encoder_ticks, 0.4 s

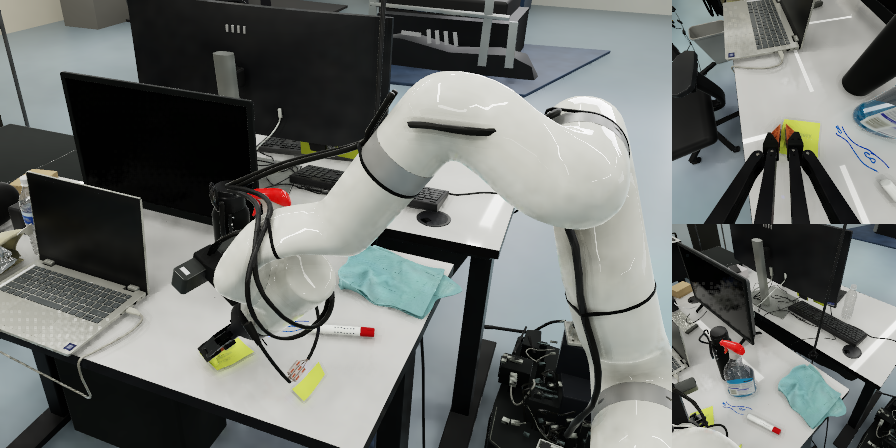R joints 9 -22 -55 -299 14 314, 710 40 19, 65 -11 -75, -16 -99 0, 9. Camera 62 712 803, 43 -76 -49, -87 -49 0
2149,1797,1421,-1349,2206,5618,9

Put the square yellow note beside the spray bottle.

2150,1796,1418,-1350,2207,5619,0
